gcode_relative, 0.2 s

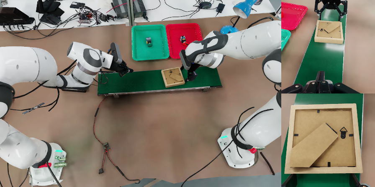R 414 -298 82, -4 34 -94, 99 12 0, 88. L 396 31 212, 6 -73 -69, -99 -15 8, 0. Camera -191 1 1083, 45 -2 -89, -8 -100 -2

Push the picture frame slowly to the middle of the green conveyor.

T1 G91 G1 X-1.5 Y8.3 Z-0.4 A0.3 B0.0 C-0.5 S87.9
T2 G91 G1 X-7.6 Y-18.1 Z-11.1 A-1.4 B-1.3 C-2.3 S0.0
